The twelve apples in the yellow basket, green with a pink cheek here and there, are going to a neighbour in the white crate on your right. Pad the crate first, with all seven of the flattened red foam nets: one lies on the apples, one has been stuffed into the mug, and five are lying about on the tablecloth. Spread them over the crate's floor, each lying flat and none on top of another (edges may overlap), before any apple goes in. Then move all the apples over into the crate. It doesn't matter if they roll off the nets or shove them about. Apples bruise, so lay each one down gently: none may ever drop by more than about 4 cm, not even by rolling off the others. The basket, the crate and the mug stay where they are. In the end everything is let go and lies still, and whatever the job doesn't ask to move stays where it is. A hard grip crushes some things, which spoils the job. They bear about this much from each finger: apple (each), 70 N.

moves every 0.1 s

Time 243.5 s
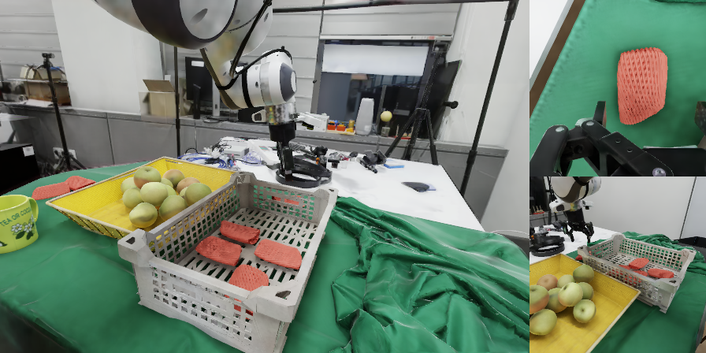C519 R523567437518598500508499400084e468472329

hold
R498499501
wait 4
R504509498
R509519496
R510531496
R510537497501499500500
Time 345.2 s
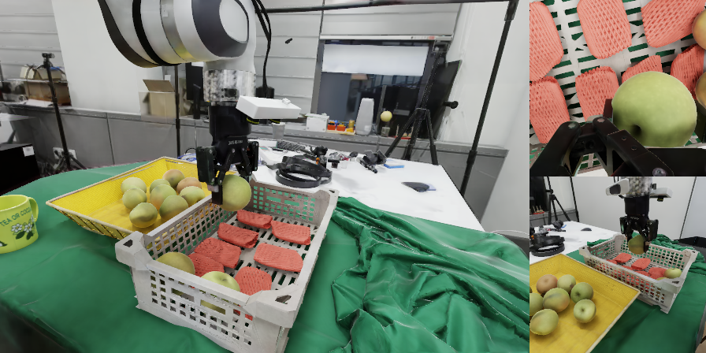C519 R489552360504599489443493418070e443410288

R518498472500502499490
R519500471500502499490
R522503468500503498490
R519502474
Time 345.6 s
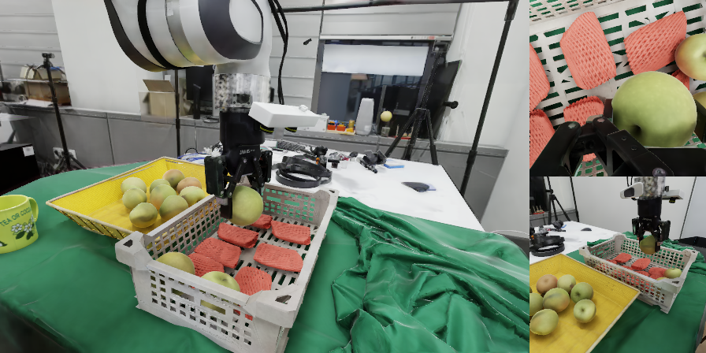C519 R495553351503599487439492421070e444410286

R520506473500501497490
R520509472500502497490
R518508477
R518513475500502497490
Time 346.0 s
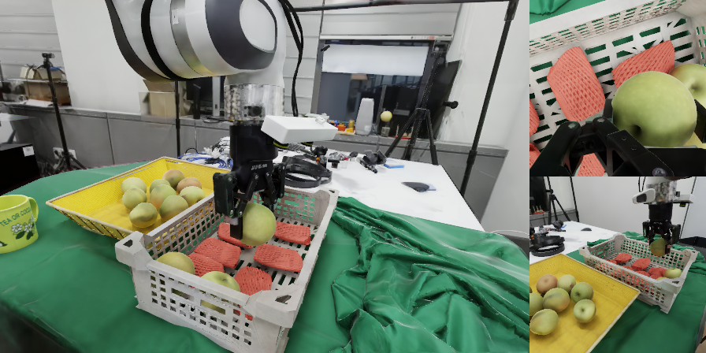C519 R500557341504599486436492424070e446410285

R519518475499502497490
R515516482499502498490
R514521484500503498490
R512522488500503498490
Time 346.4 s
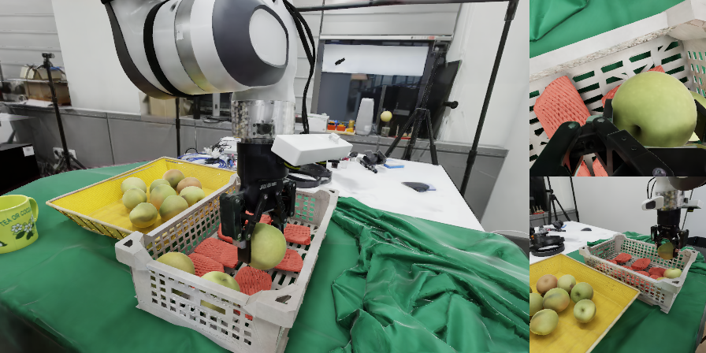C519 R504561333505599484434491425070e448410285

R511523489500503497490
R509517494
R507516498
R506515500
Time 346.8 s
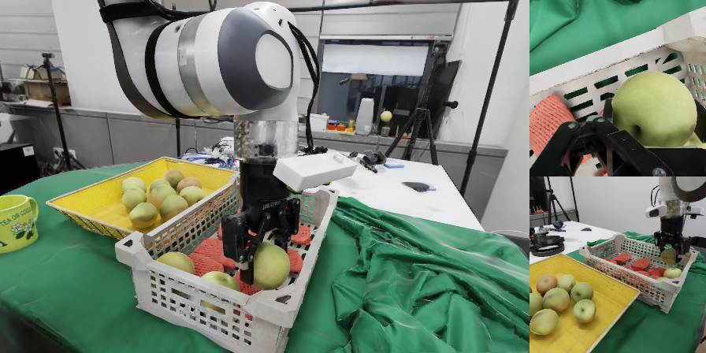C519 R505567330505598483432491427070e452412286

R505514501
R505513501
R504512501
R504510502
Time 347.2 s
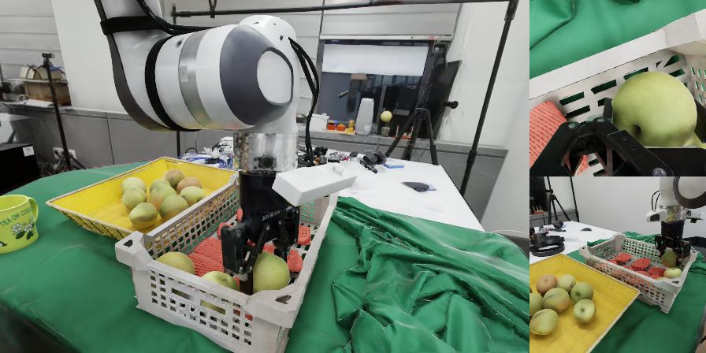C519 R505570329505598483432491427070e454414288

R505510503
R505510504
R505509504
R505507505
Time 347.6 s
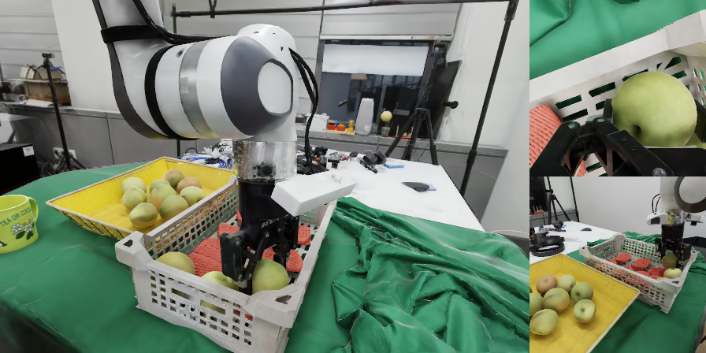C519 R505572328505599483432491427070e455415289

R505505505
R506503506
R506502506
R506501506
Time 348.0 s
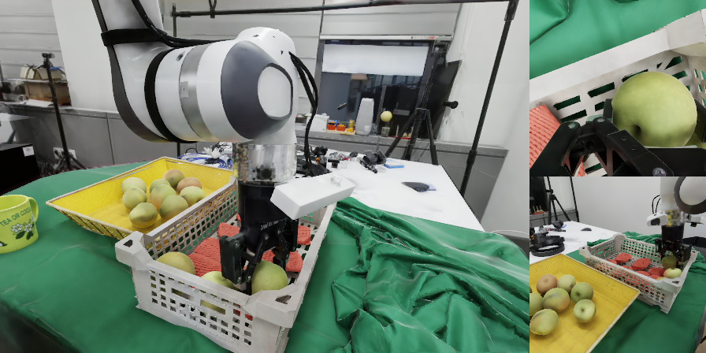C519 R505573328505599484432491427070e456415289

R506501506
R505501505
R504501505
R502501504
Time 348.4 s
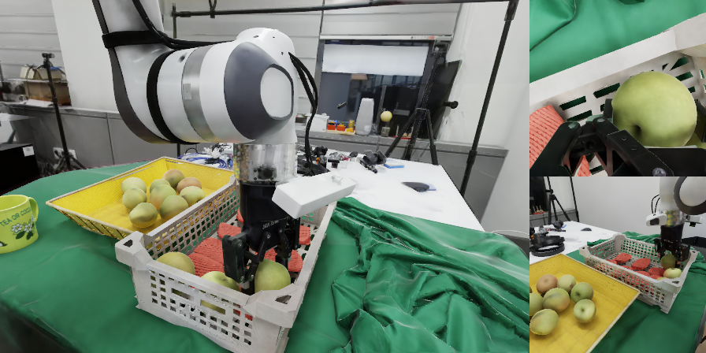C519 R506573329506599484432493427070e456415290

R501501502
hold
hold
hold
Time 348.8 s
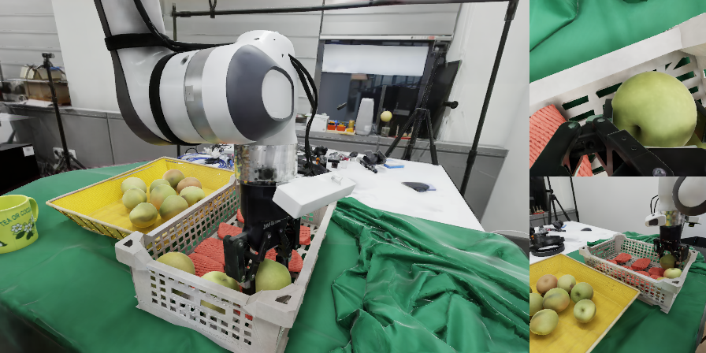C519 R506573330507598484432493427070e456416290

hold
hold
R500499500500500500514
R500499500500500500511
R500499500500500500511
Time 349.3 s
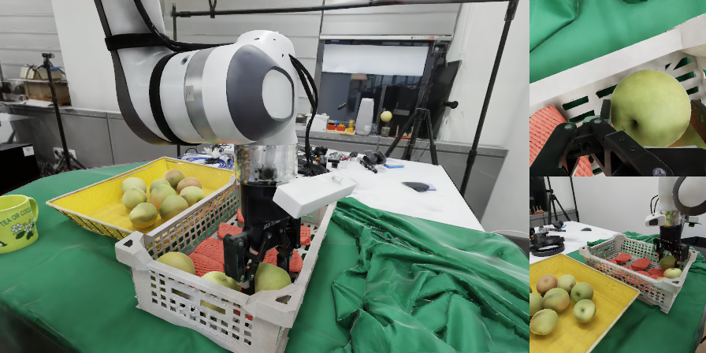C519 R506573330507598484432493427078e456416290

R500499500500500500506
hold
hold
hold
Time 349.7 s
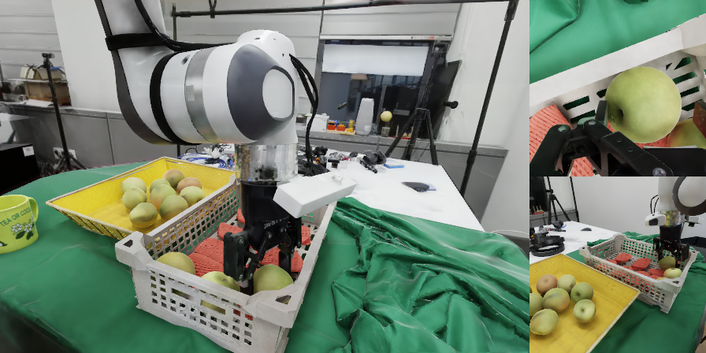C519 R506573330507598484432493427081e456415290

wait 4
R499486499
R499473499
R489461514500501501500
R477454529501503502500
R468459538502503502500
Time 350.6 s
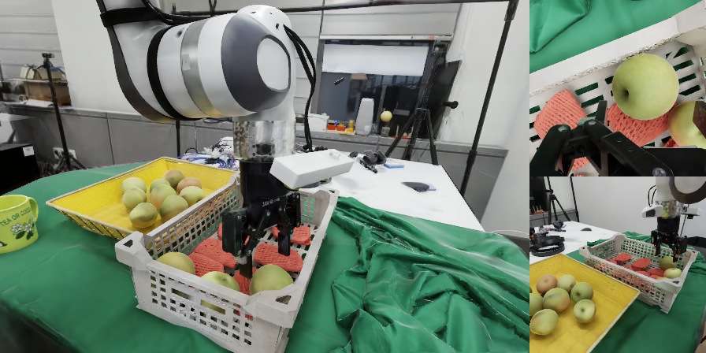C519 R506567333508599485431494428081e452413288

R466468541502504502500
R466477539501505502500
R474486528500504503500
R475490529500504503500
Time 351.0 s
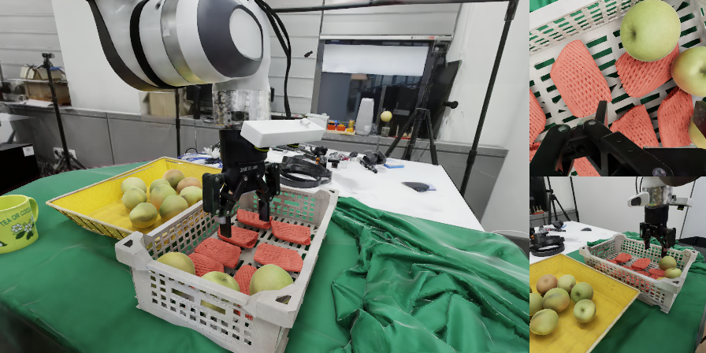C519 R496558347507599487429496429081e445410287

R475491531500505503500
R472491537501505503500
R475493532500505503500
R474496533500505503500
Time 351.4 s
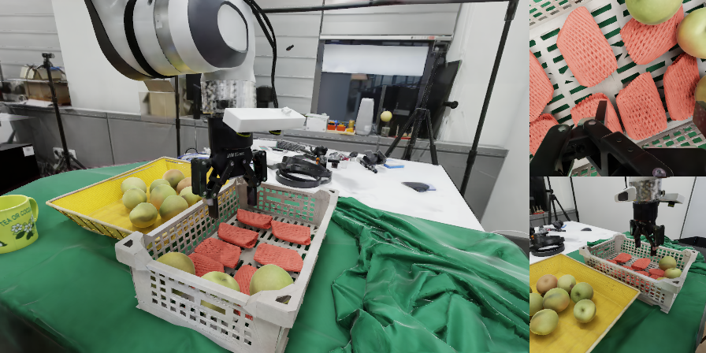C519 R490555356507599489427497431081e443410288

R474498535500505503500
R472500540500505504500
R475502534500504504500
R474503535500504504500
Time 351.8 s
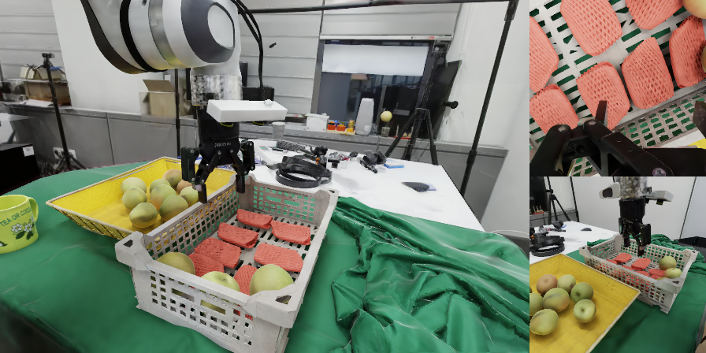C519 R483553366507599490425499433081e442411291

R474504537500505504500
R471504541500505504500
R475505535500504504500
R474505536500504504500
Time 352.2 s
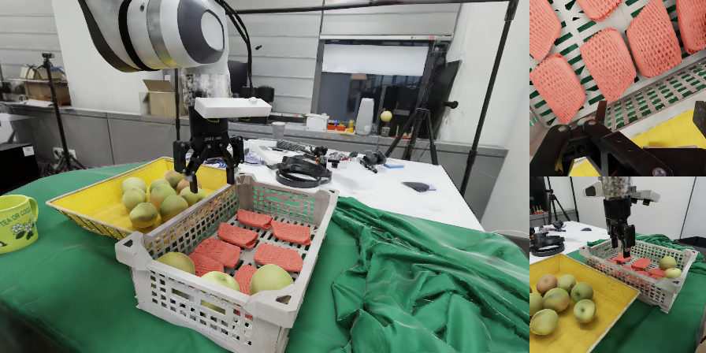C519 R477553376507599492424500435081e442413295

R473506537500505504500
R471505541500505504500
R474505534499504504500
R473505536499504505505
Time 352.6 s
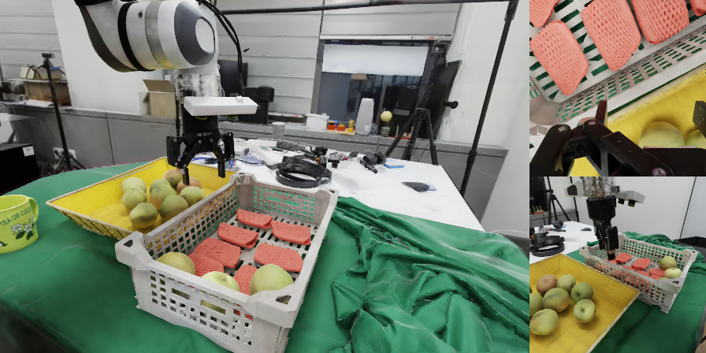C519 R470553386506600493422501438081e442415300

R473505537499505505505
R471505542500505504500
R475506535499505504500
R473507536499504504500
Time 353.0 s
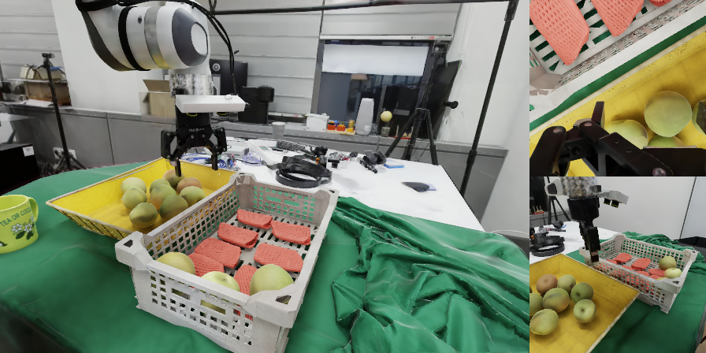C519 R464553397505600495420501440086e442418305

R472507537499504504500
R471507541499505504500
R475507534499504504500
R474508536499504504500
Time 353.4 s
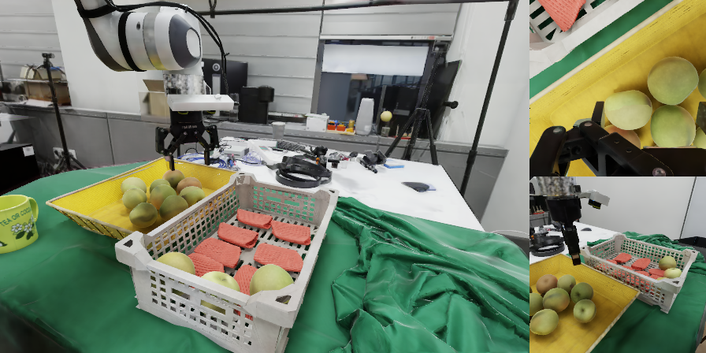C519 R457553407504600496418501443086e442422311

R473509537499504504500
R471510541499505503500
R475510534499504503500
R475512535499504503500
